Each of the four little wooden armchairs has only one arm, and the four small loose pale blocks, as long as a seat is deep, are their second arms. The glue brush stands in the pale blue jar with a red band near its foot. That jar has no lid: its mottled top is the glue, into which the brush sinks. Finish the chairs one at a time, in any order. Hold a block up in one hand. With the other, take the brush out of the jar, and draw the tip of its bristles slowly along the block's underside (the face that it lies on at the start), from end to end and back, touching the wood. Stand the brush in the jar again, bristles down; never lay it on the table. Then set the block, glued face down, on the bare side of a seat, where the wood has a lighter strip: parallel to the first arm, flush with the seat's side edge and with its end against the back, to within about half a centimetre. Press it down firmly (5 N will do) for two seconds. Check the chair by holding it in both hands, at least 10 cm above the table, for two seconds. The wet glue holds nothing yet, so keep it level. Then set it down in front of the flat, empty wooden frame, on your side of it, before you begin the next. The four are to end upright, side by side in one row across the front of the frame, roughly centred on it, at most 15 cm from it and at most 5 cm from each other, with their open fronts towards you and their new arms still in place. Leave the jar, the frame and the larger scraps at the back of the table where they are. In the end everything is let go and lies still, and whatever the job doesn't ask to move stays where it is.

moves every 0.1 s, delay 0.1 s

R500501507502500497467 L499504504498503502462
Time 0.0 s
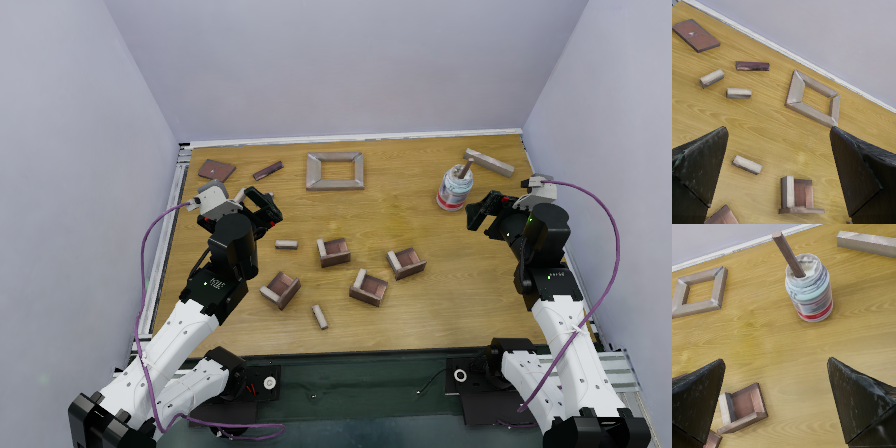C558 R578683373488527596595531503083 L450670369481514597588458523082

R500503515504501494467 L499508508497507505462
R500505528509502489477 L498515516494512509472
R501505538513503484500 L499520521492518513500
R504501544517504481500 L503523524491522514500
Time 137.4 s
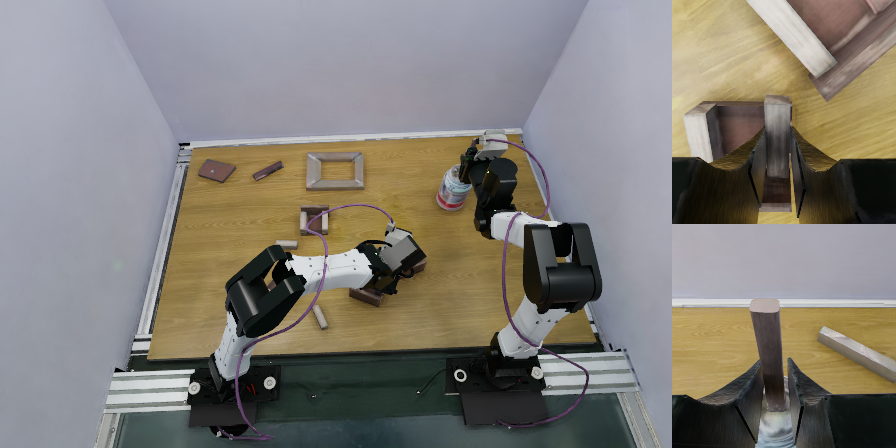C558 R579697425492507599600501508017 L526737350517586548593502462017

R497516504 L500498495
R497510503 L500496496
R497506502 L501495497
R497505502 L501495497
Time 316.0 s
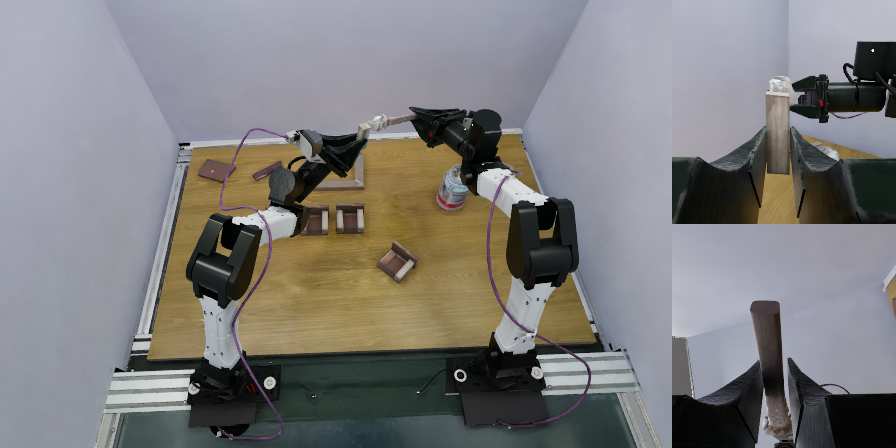C558 R540666433441501581475595481017 L511658405571450550557499418017

R498503498505499493490
R498503498505499492490
R498503498505498492490
R498503498505498493490
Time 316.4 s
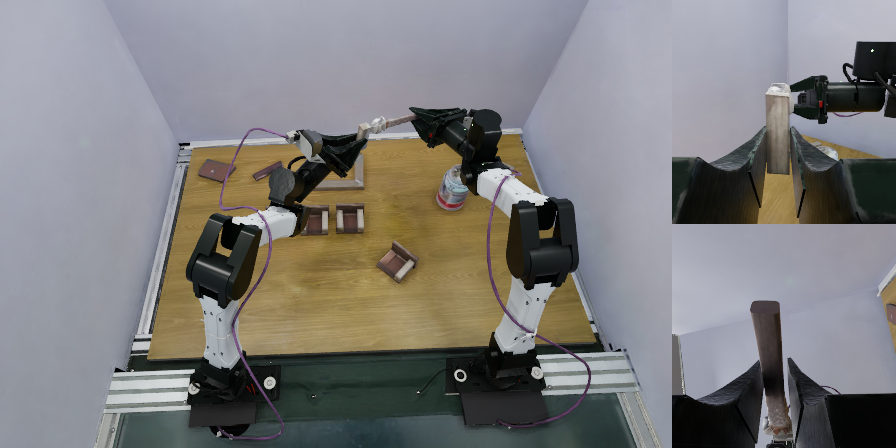C558 R540667433441500581479596484017 L511658405571450549557500418017

R498503498504498493490
R498503498504498493490
R498503498504498493490
R498503498504498493490
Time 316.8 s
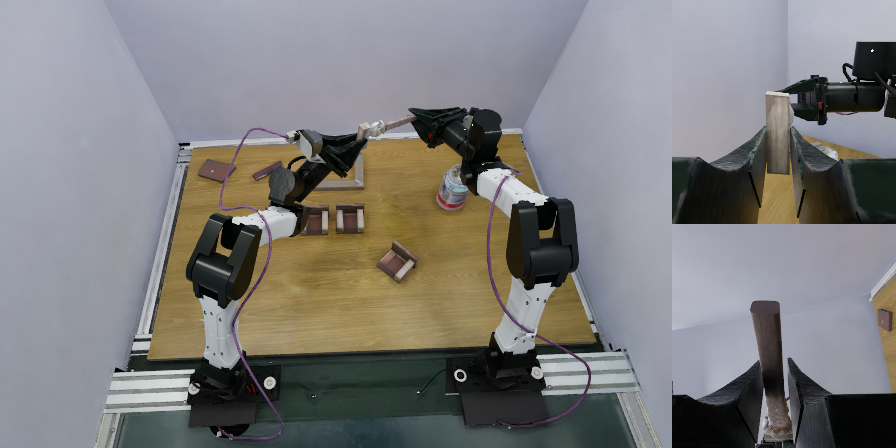C558 R540667433441500581484598488017 L511658405571450549557500418017

R498503498504498493490
R498503498504498493490
R498503498504498493490
R498503498504498493490
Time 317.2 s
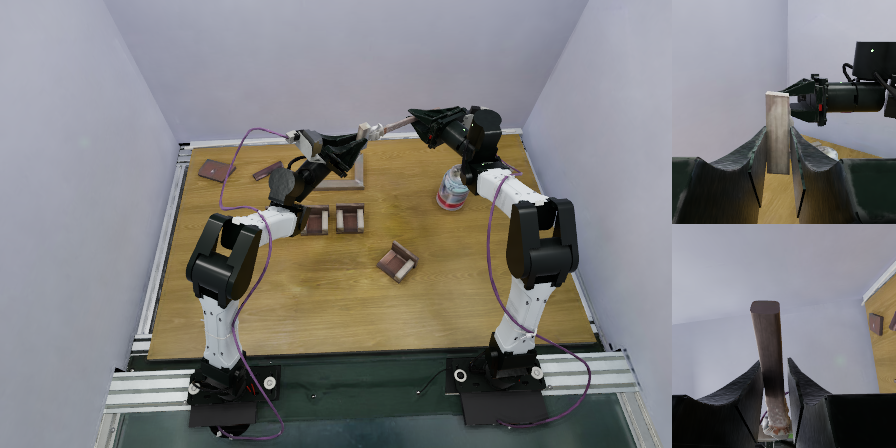C558 R540668433441500581488599491017 L511658405571450549557500418017

R498503498504498493490
R497503497504498493490
R497503497504498493490
R497504497504498493490
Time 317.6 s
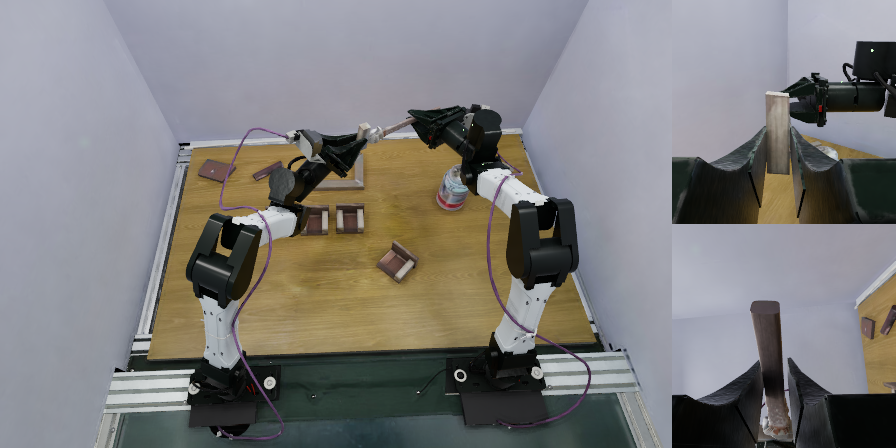C558 R540668433441500581493600494017 L511658405571450549557500418017

R496503497504498493490
R496503497503498494490
R496503497503498496490
R496502497502497497490
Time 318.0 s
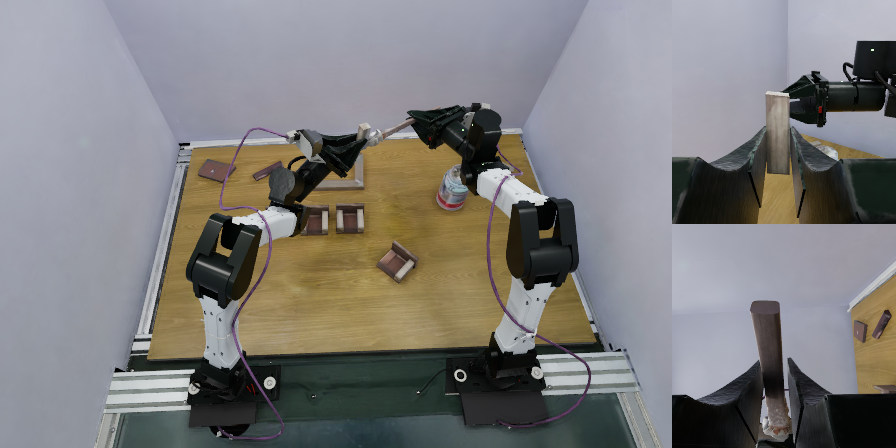C558 R540669433441500581497600497017 L511658405571450550557499418017

R496502497501497498490
R496502497501497498490
R497502497501498498490
R497502497501498498490
R497502497501498498490
R497502497501498498490
R497502497501498498490
R497502497501498498490
R497502497501498498490
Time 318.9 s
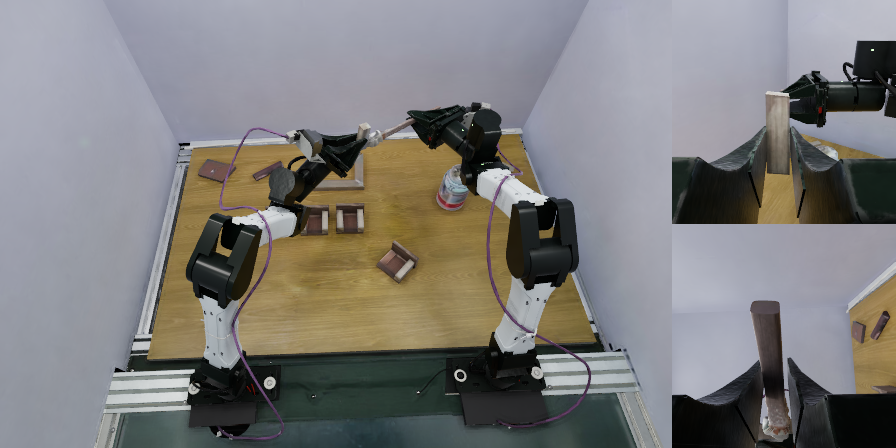C558 R540669433441500581498600498017 L511658405571450550557499418017

R497502497
R497502497
R497502497
R497502497
